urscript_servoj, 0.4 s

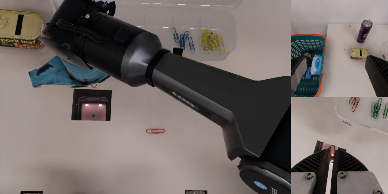R joints 54 113 -90 -9 66 41, 267 33 66, 18 0 -98, 31 -95 5, 6. L joints -1 42 -69 0 68 0, 213 290 338, 80 0 -60, 1 -100 2, 94. Camera 7 -11 699, 34 -7 -94, -1 -100 7
servoj([0.9429, 1.9754, -1.5643, -0.1653, 1.1479, 0.7182]) # right
rq_move(238) # right
servoj([-0.0132, 0.7388, -1.2022, -0.0060, 1.1912, 0.0043]) # left
rq_move(0) # left

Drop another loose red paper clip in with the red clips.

servoj([0.8921, 1.9895, -1.6763, -0.3185, 1.1629, 0.4820]) # right
rq_move(250) # right
